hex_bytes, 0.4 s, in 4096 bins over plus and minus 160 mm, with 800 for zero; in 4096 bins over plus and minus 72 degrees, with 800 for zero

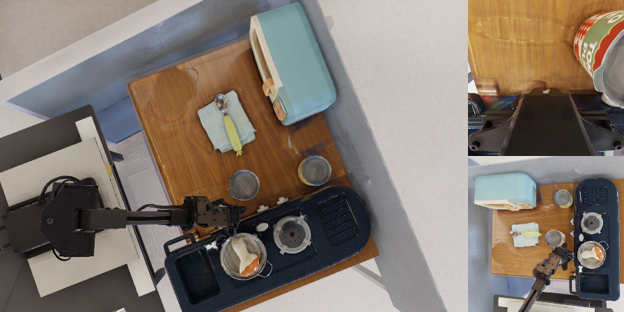R -15 962 -63, 3 100 -8, 93 0 37, 10. Camera 1008, 1 100 8, 100 -1 0

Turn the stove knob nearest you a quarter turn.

7E07ED7FD800800800D38
